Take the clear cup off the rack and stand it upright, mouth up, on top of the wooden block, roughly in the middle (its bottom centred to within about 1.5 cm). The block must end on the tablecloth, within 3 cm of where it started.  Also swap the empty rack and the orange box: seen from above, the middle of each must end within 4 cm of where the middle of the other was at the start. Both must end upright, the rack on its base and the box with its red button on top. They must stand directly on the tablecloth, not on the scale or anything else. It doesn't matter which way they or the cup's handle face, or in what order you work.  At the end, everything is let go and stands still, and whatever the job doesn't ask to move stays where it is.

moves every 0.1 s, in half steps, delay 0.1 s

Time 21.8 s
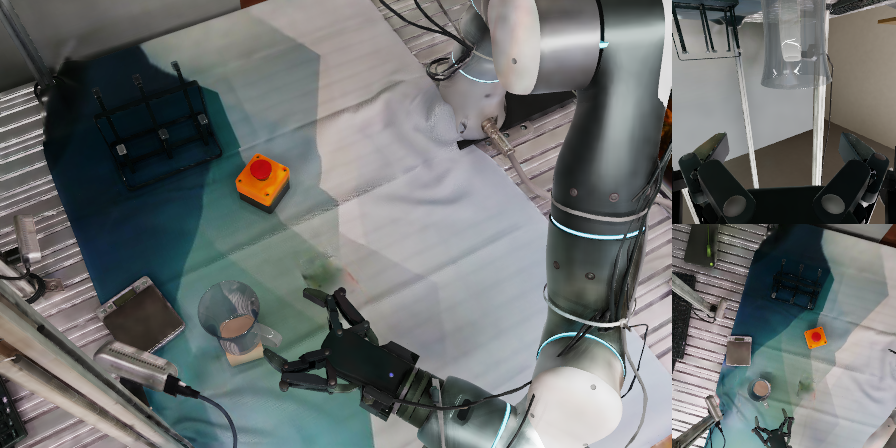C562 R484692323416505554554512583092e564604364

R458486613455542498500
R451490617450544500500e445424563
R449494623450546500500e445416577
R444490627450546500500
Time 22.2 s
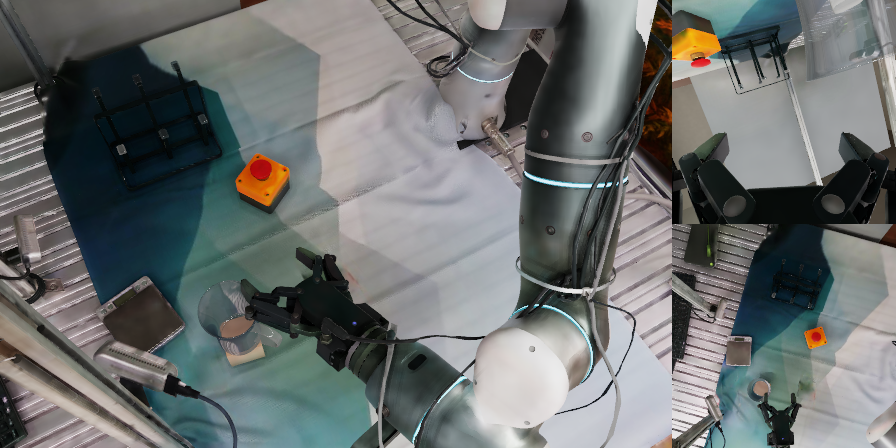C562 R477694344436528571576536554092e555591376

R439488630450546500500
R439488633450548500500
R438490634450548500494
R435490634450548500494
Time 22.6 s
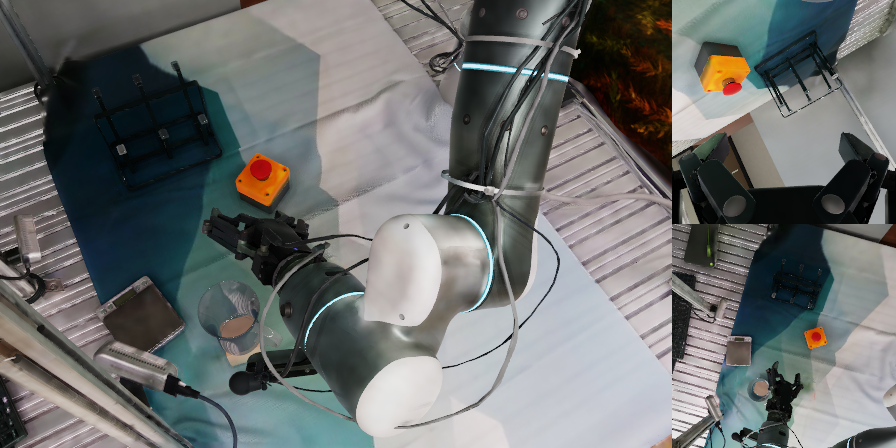C562 R468696363457553573587547517092e546577393

R432490637450548500489
R428492639452548501495
R425494639452550501489
R425496639452550501494
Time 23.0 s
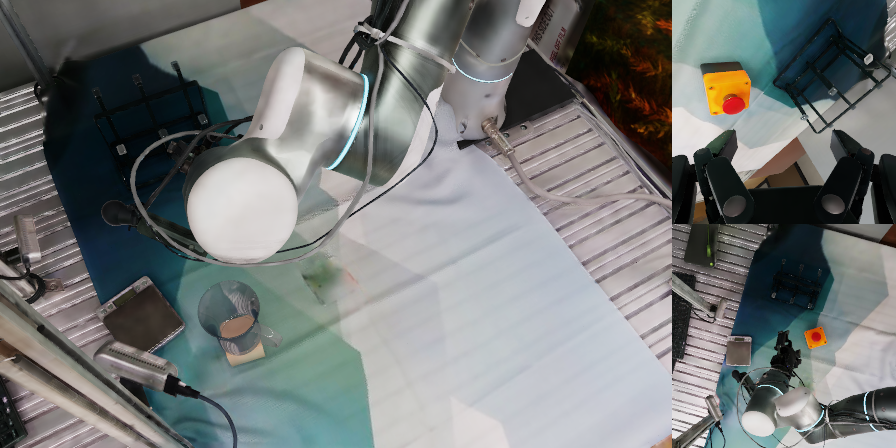C562 R454697386482581555584542466080e543564420

R421496637452550501486
R421498637452550498492
R421500635453550499485
R419500630455550501493
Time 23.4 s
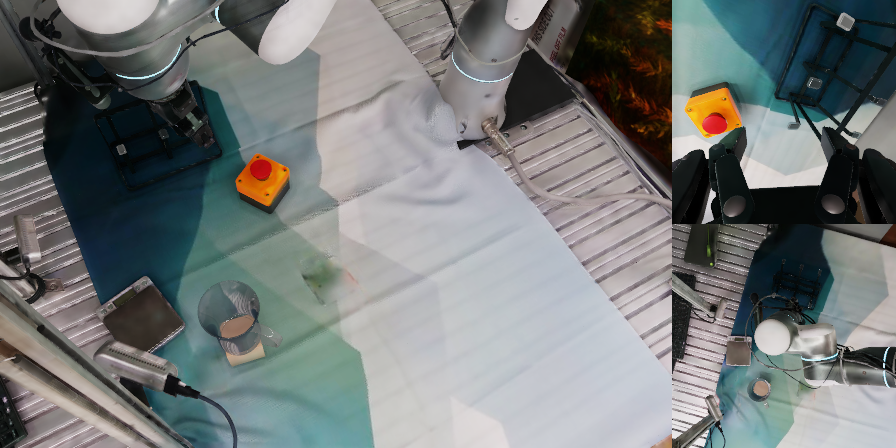C562 R439698406496597526568521430066e543559436

R433500613462542499489
R438496596469536501500
R455496562479524502494
R470498543487516502500
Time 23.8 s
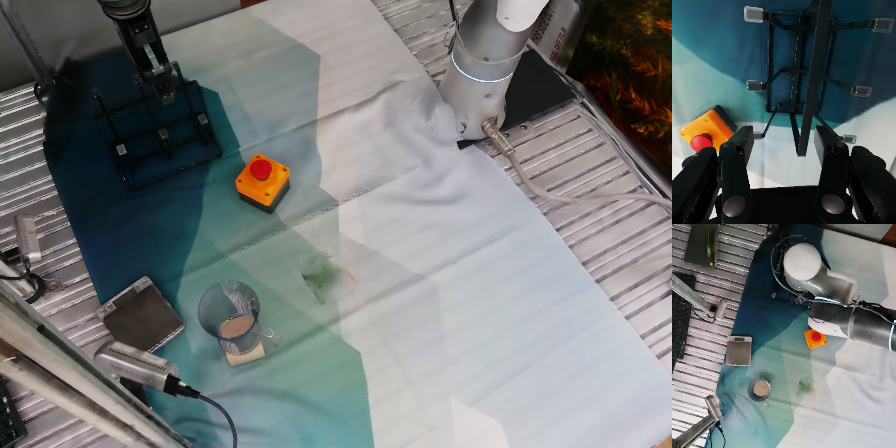C562 R429698423500600503549502413054e541559443

R488500519494508500500
R495500509
hold
hold
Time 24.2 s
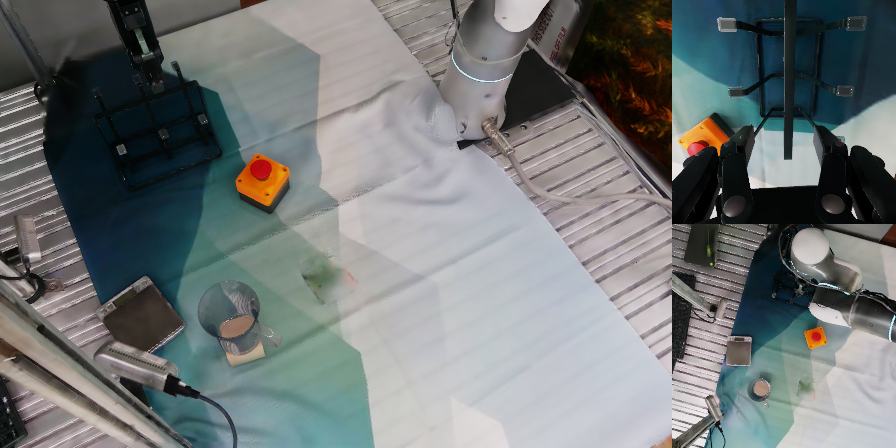C562 R427698425500600500546500411053e540559444

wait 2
R489512503
R473524502
R468544502500500500495
R469558503500500500495
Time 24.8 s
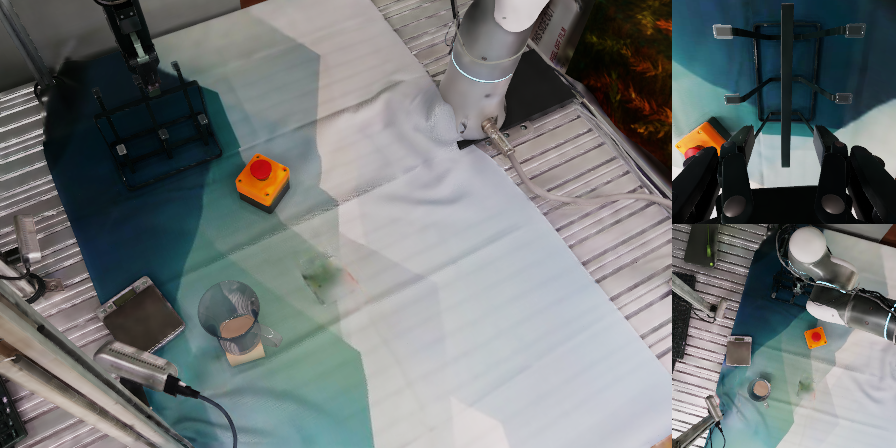C562 R423702425499600500546500411053e536561443

R486562506501500499489
R497560506501500499493
R503544506501500499492
R511536505
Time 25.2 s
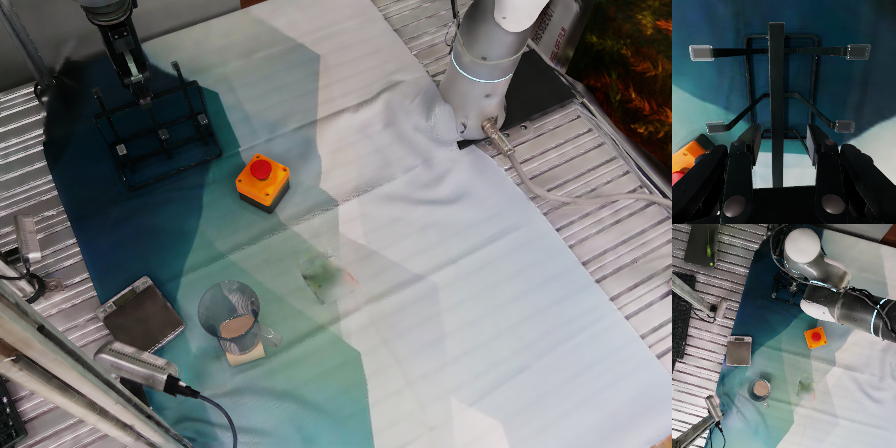C562 R419711425499600500546501411041e530564440

R509520505500500497460
R507510504500500500460
R506506506500500500463
R507504504501500499479
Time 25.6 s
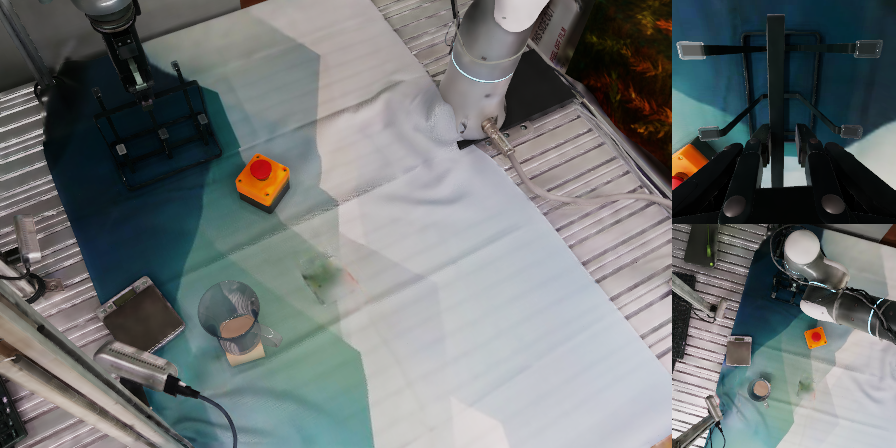C562 R420713425499600500546500411017e529565440

R507504504501500499487
R507504504501500499487
R506504503501500499487
R506504503
R506504503
R504502501
R504502501
R504502501
R501502501
R501502501
hold
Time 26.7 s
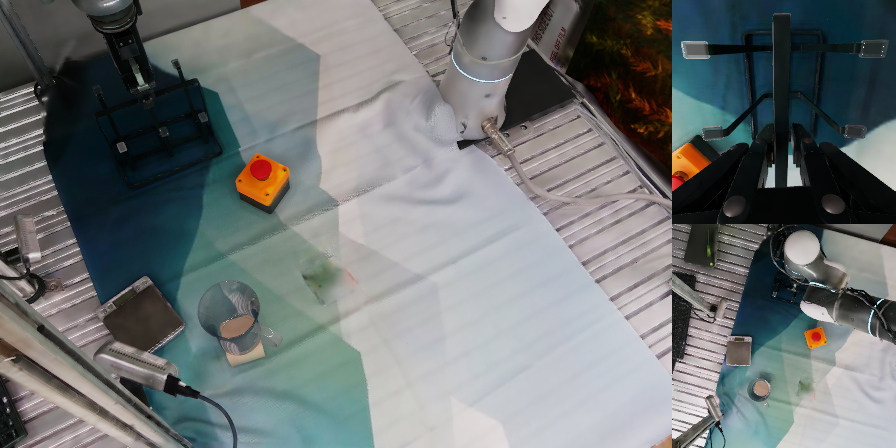C562 R420713425500600501546501411013e529565440

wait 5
R503488500
R503476500
R504438490
R502402477
R499374460496498507490
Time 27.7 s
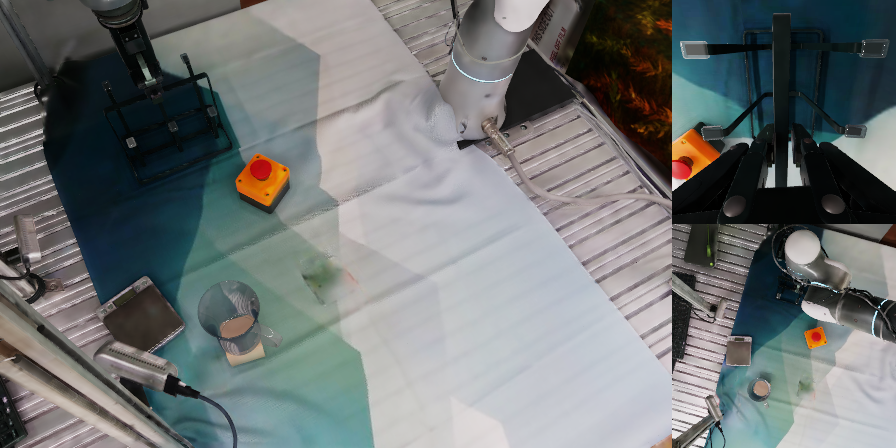C562 R426707426504600502545500411013e534562442

R500362450496498510490
R516380435496506510490
R531400422496510507490
R556434407497516506490
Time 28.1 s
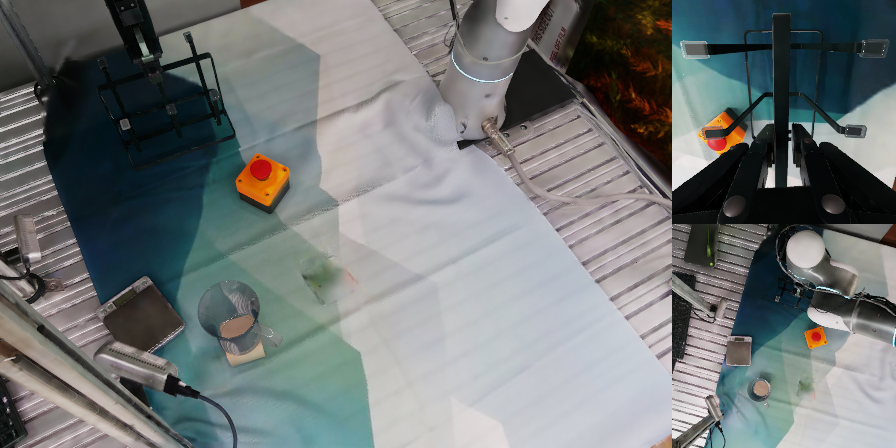C562 R432688417502600501539500408013e546557445

R572460397497524506490
R591480388497524503490
R595488386499526501490
R595488386499526504490
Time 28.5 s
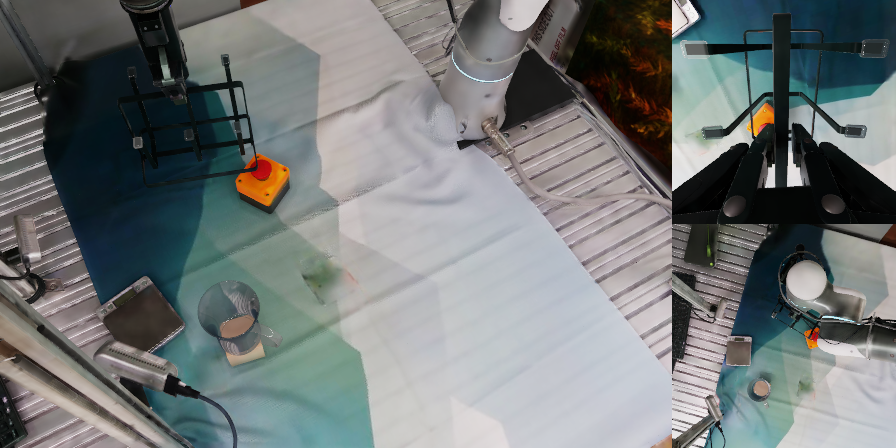C562 R446684402502600501518501402013e555555447

R594488385499524504490
R598488386497524503490
R597490385499524501490
R591498391497522503490
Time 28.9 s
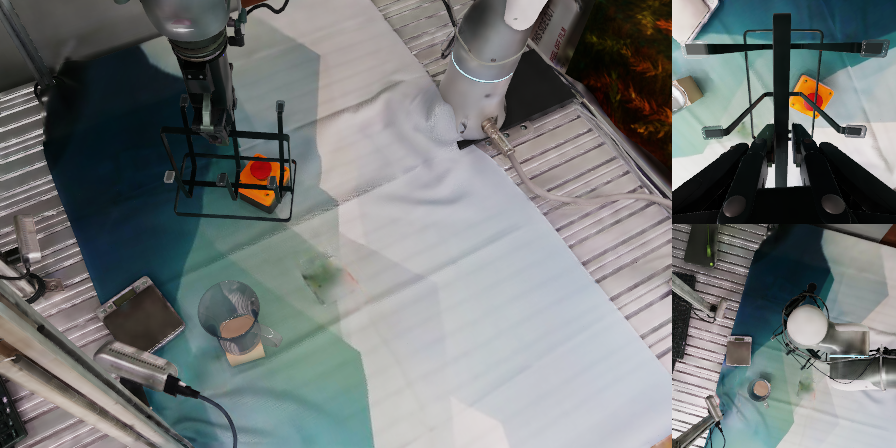C562 R467684380501600501489501401013e562554449

R586508396497518503490
R571534418499510501490
R557556432499504501490
R546582452
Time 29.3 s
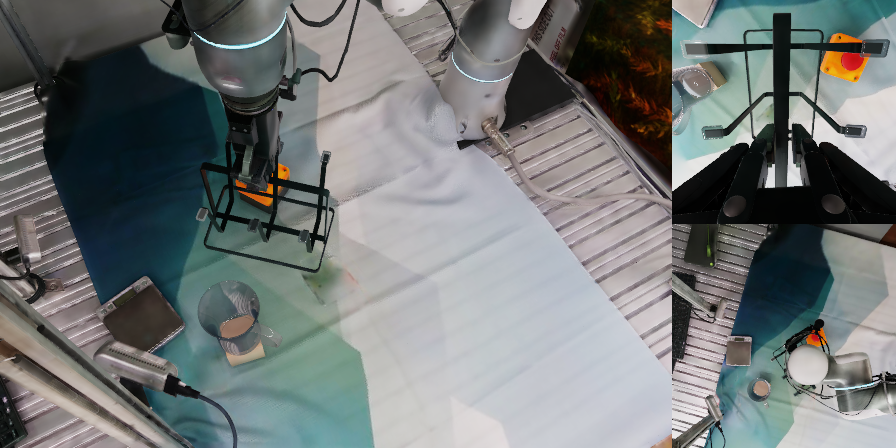C562 R479688365500600500478500403013e562554448

R540598464
R532594475
R527584481
R515560487
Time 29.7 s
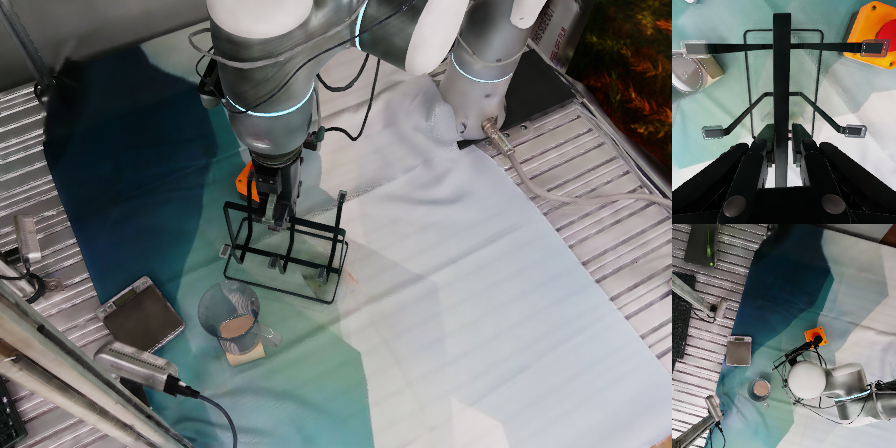C562 R486705359500600500477500403013e557555441

R508544491
R501524490
R498512490
R498504490499498501529
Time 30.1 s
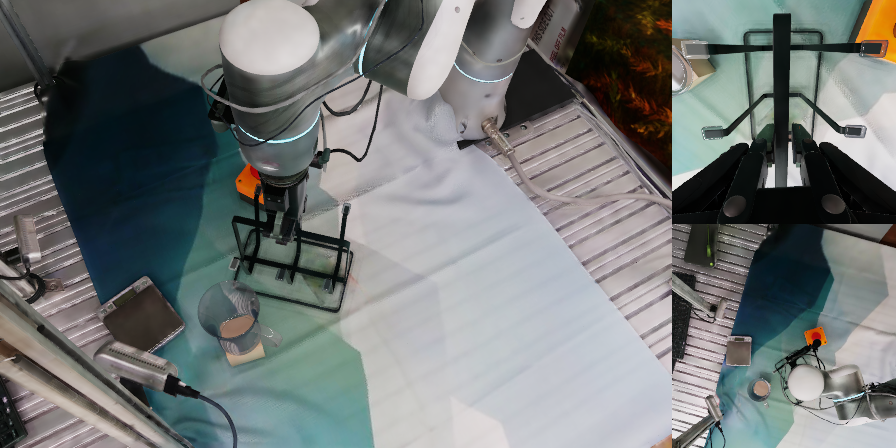C562 R487713359500600501478501402013e554556437

R500504494500500500529
R501504496499500499529
R500498494497500500517
R496496493
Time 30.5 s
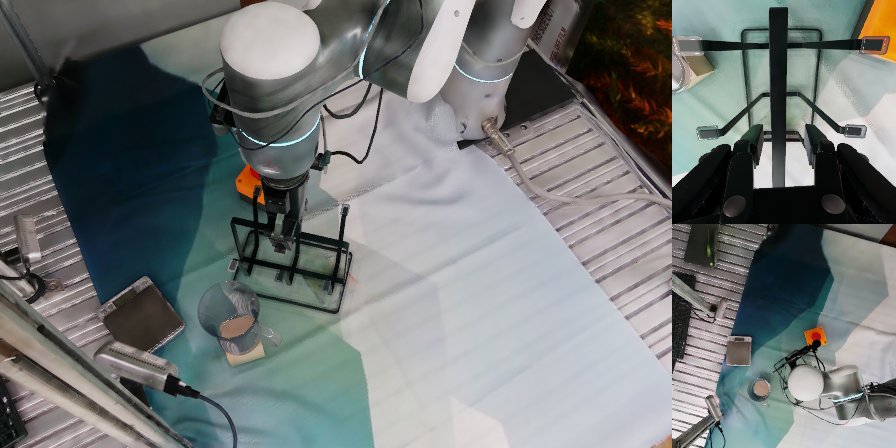C562 R488714359501600501478501402042e553556437

R497494492
R496494493
R496496493
R497496494
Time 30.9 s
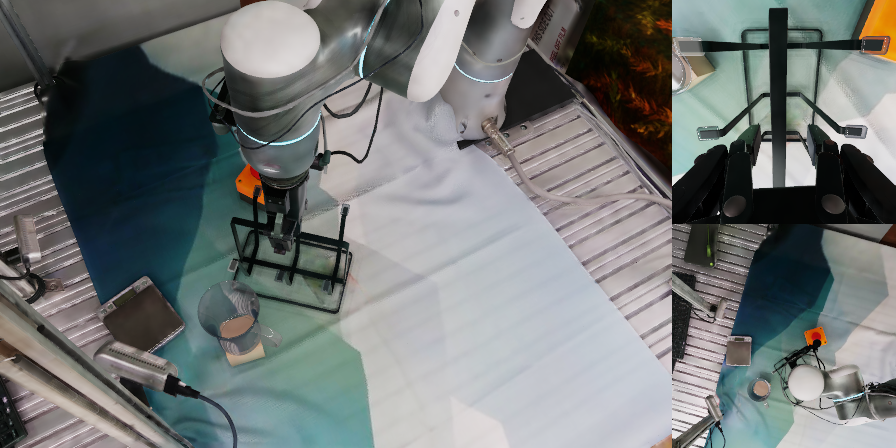C562 R487714359500600500478500402041e554556437

R499496496
R499498496
R499498496
hold
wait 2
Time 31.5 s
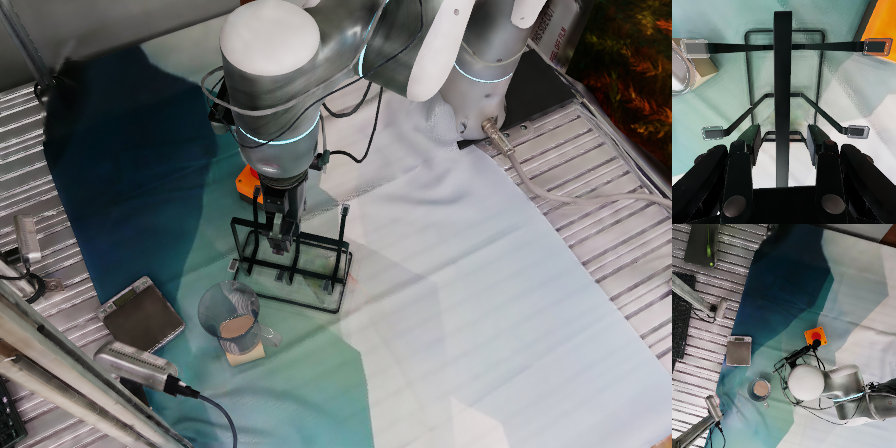C562 R487714358500600500478500402041e554556437

hold
R500482500
R501462501
R495436509500490500507
R489424520499480501507
R480446553497462503525
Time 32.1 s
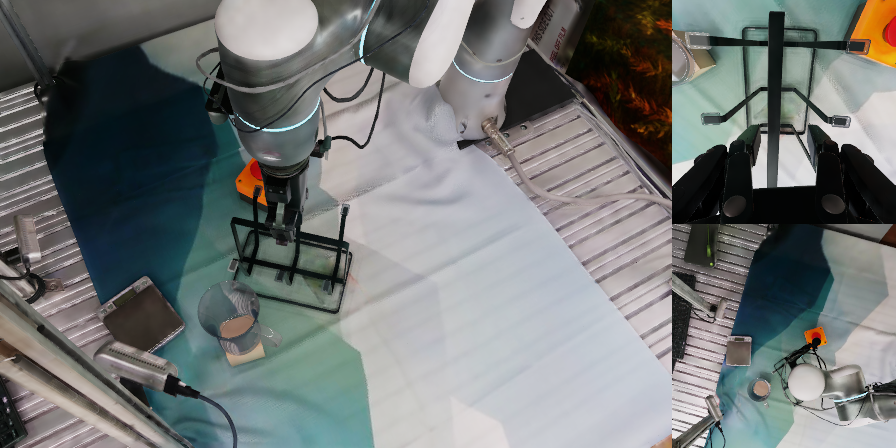C562 R488705361501600501487501401048e558555442

R479474582497444503519
R484506612500442500533
R485520622501442499520
R484532626503444500524
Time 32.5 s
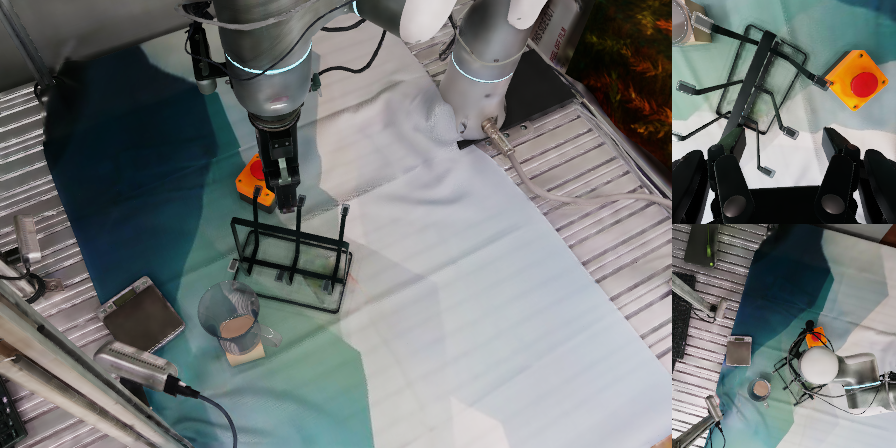C562 R483702377500600499535499406080e564553450

R484540623503442500512
R488556625504442499508
R488564622504446499500
R495560609503456497500
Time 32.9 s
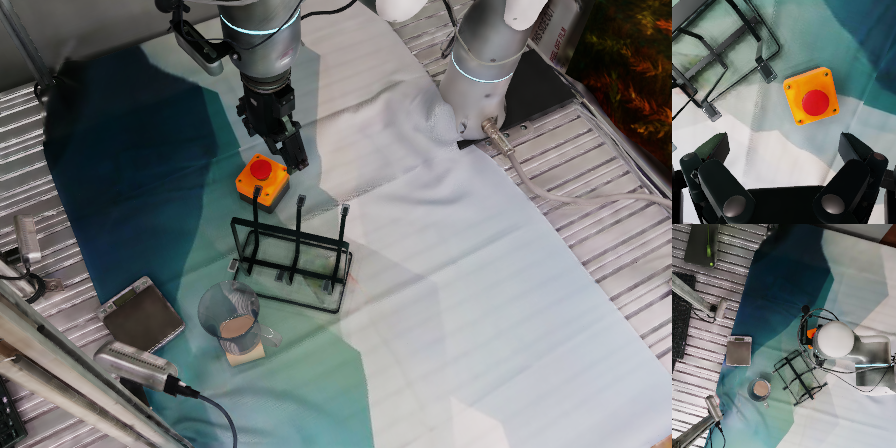C562 R478710397498600499575501434092e566553453

R500556595503466497500
R503540566503478497500
R508530549504488496500
R505516527
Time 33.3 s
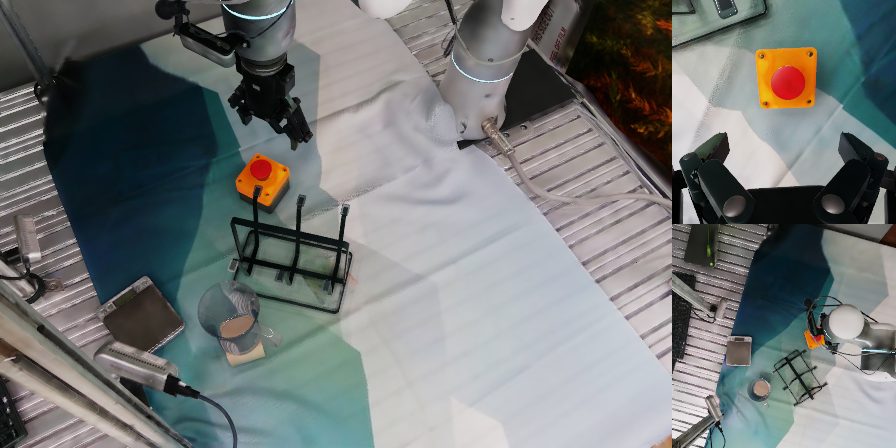C562 R478717409499600499587500451092e565553453

R505510515
R504506510
R506506508
R504504507
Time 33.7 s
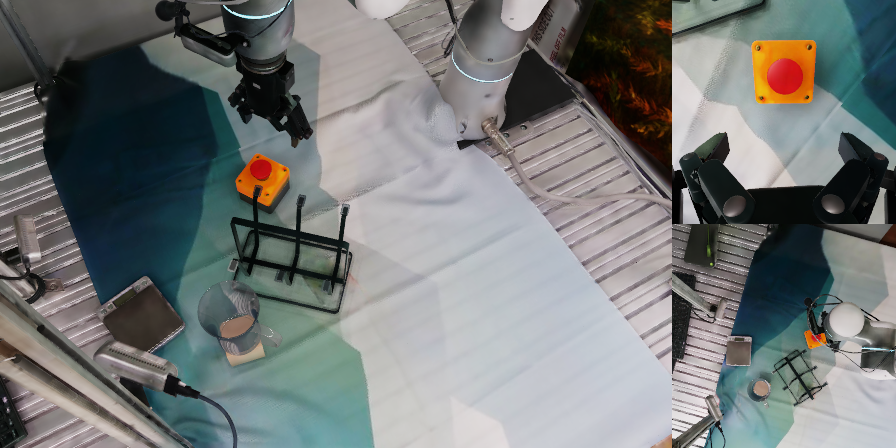C562 R478718410500600500587500451092e564553453

R503502506
hold
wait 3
R494506492
R490512485
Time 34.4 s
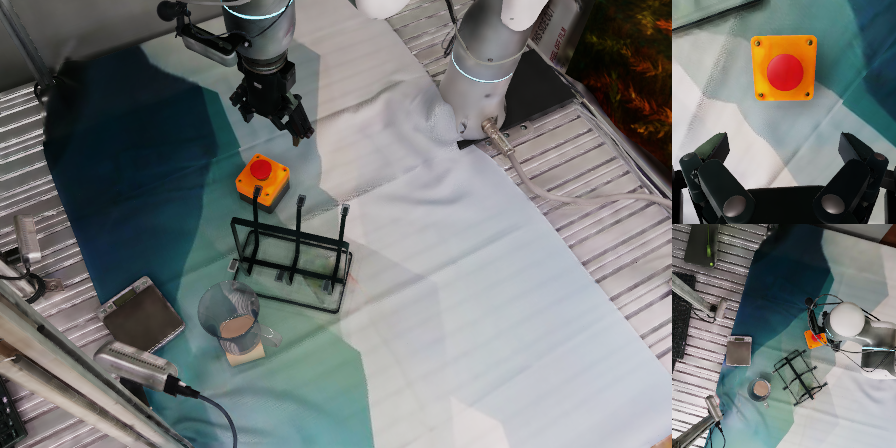C562 R478718411500600500587500451092e563553452

R478528465
R466536445
R472548451
R478552462
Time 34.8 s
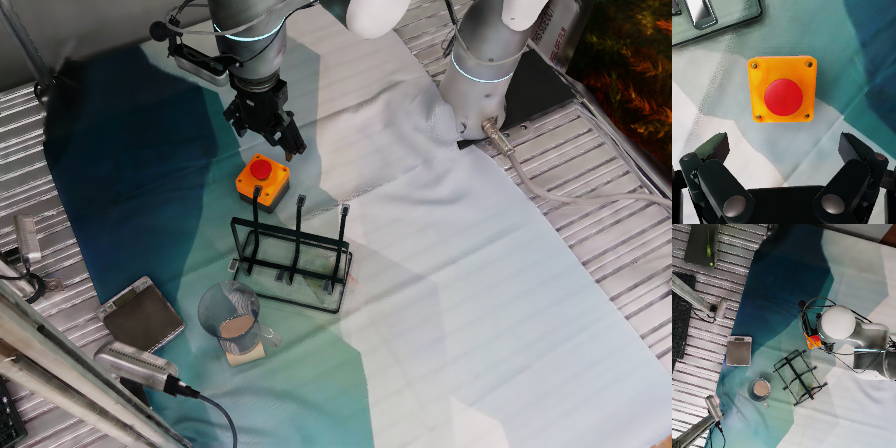C562 R474725404500600500587500451092e554555445

R490558482
R496560490
R501556499
R507552504
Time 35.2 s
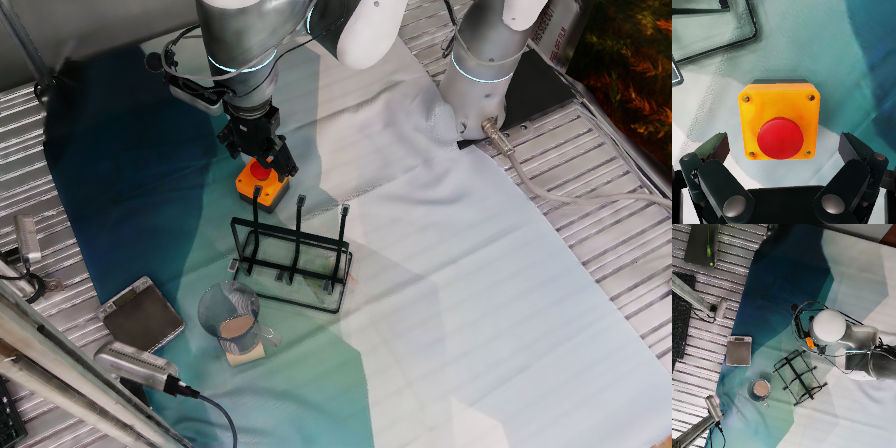C562 R471735401499600500587500451092e545558438

R507538504
R506526503
R503512500500500500460
R501506499500500500460
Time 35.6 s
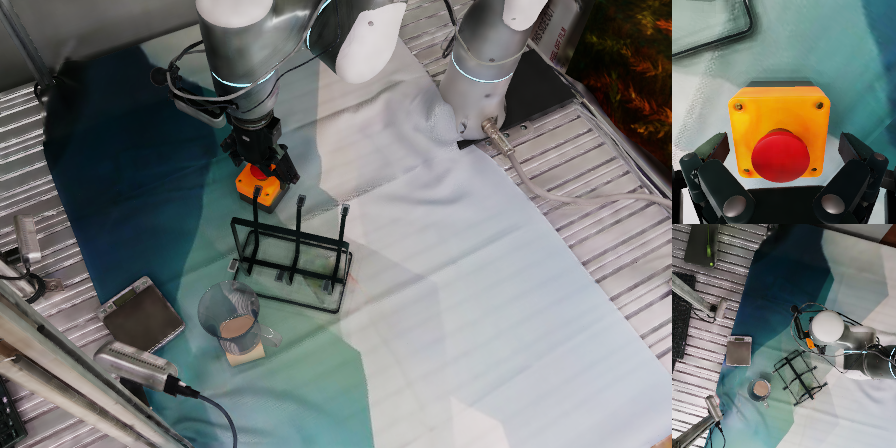C562 R472740401500600500587500451091e540560435

R501502499500500500460
R503502497500500500460
R503500497500500500460
R501500499500500500460
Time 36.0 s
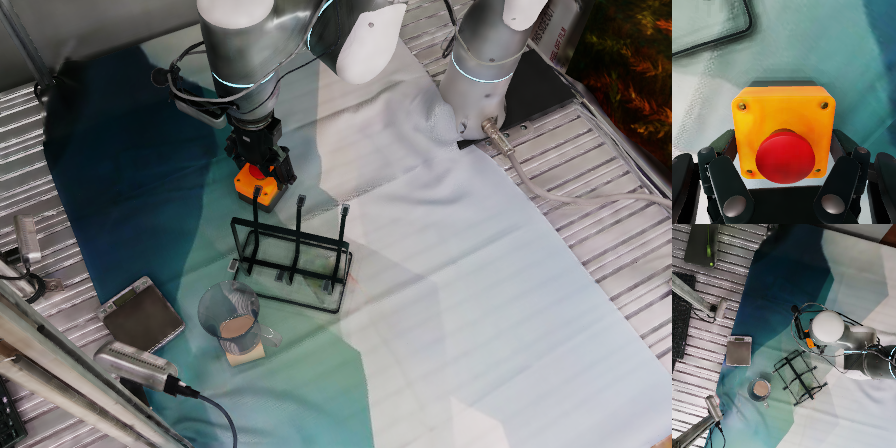C562 R472740401500600500587500451077e541560435

hold
R501486499
R500472500
R465454511
R430442521
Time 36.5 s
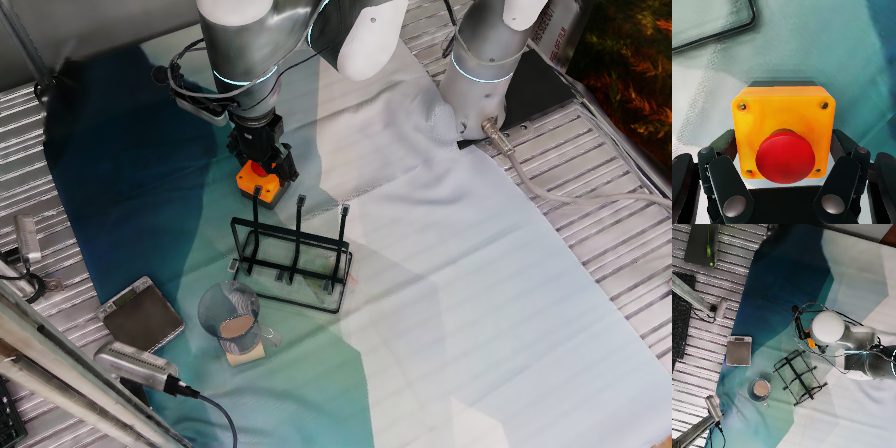C562 R473738404502600502588499452077e541560436

R382448533496514504490
R355462544497524506490
R347480555499530504490
R348490560499532504490
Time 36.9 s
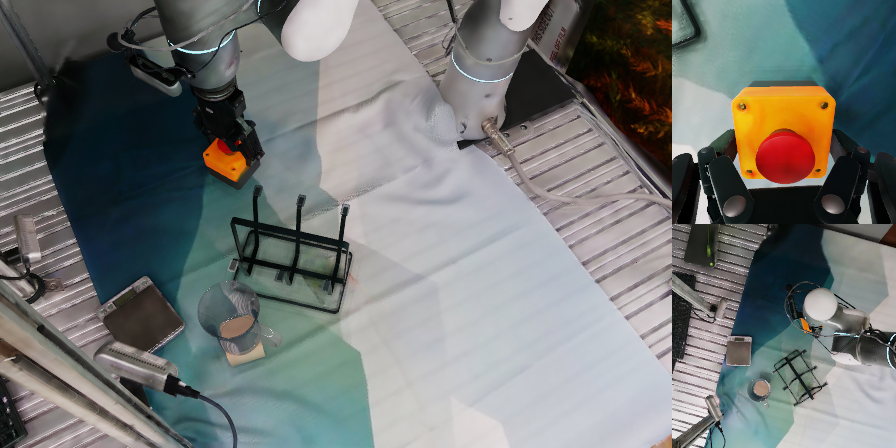C562 R452731412502600501581499442077e537562438

R350498561499528504490
R354504559499524504490
R379518548500514503490
R403530537500506503490
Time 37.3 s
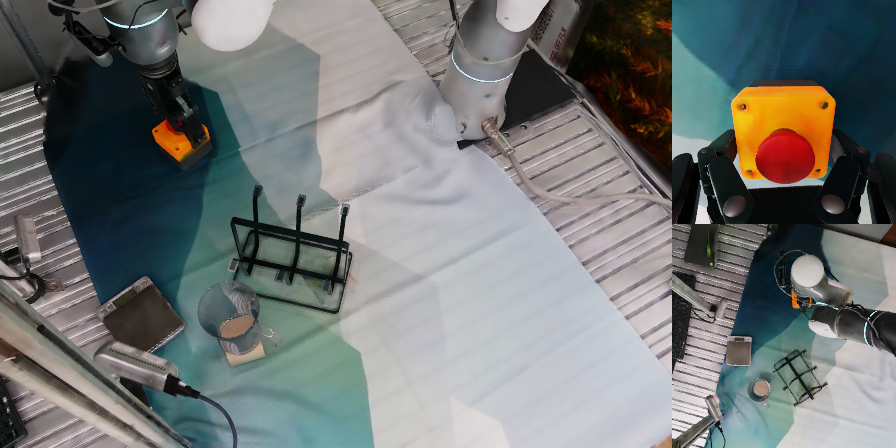C562 R431733422501600501573500431077e525568436

R445536519
R473534508
R489522500
R490512499
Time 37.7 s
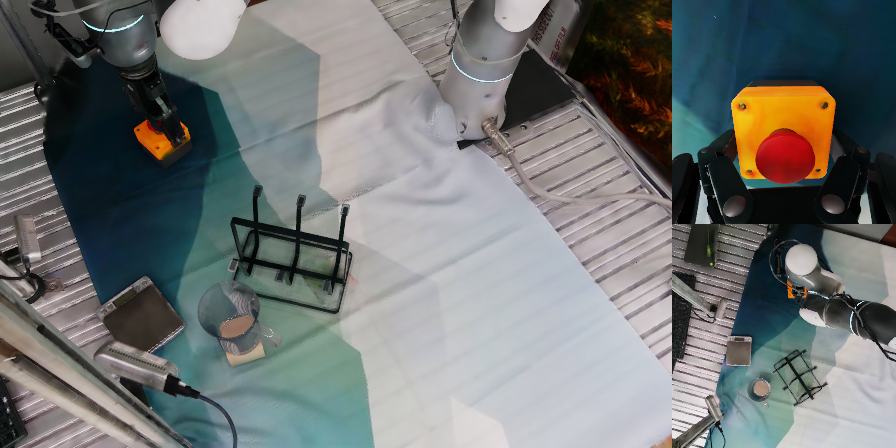C562 R422740426501600501571500430077e516574434

R489502497
R491500497
R494500497
R494500497
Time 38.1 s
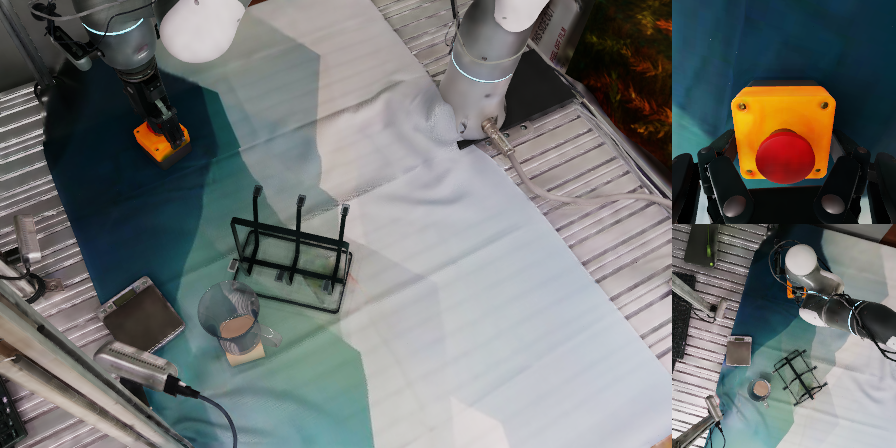C562 R421741426500600501571501430077e516575434

R494500497
R494500497
R494500497
R494498497
R494498497
R494500497
R494500497
R494498497
R496498499
R496498499499500501515
R494498497499500501515
R497486497499500499515
R499472499499500499509
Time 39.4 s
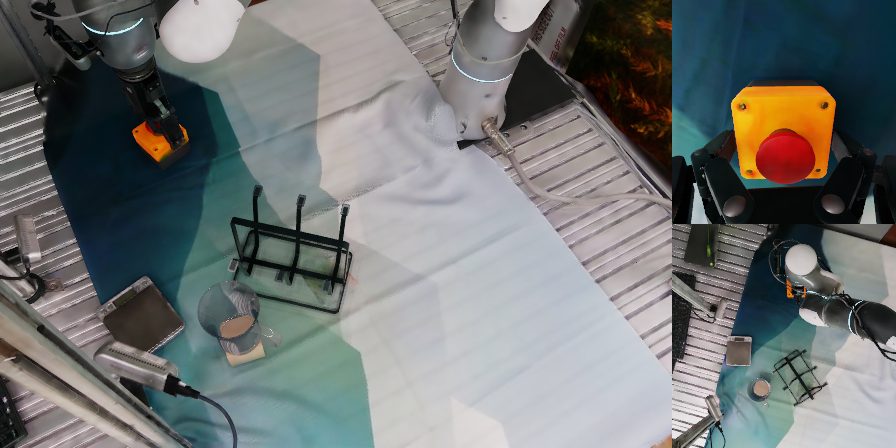C562 R422741426501600501572500430092e517574434

R491434497
R490406496
R507394507497500506500
R524394518499500507500
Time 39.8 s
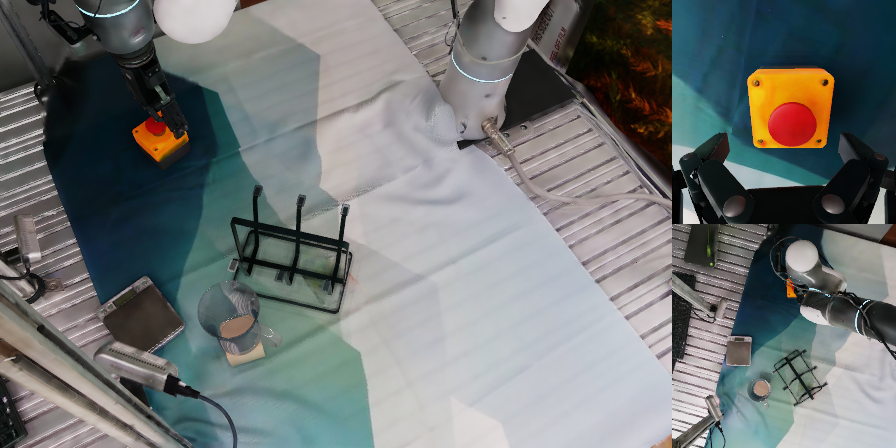C562 R424728426501600500572499430092e524568438

R553408531
R567420537
R553442531
R533460523
